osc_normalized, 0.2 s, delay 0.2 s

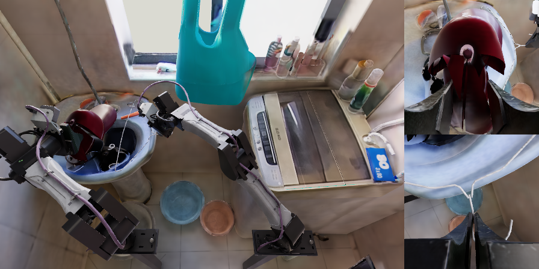R 425 196 826, 27 60 -76, 94 -34 6, 3. L 271 435 1028, 93 -13 -35, -14 -99 1, 44. Camera -160 24 1664, 57 -1 -82, 1 -100 1

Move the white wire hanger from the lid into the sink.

[0.002, 0.002, -0.044, 0.002, 0.003, 0.001, 1.00, 0.000, 0.000, 0.000, 0.000, 0.000, 0.000, 1.00]
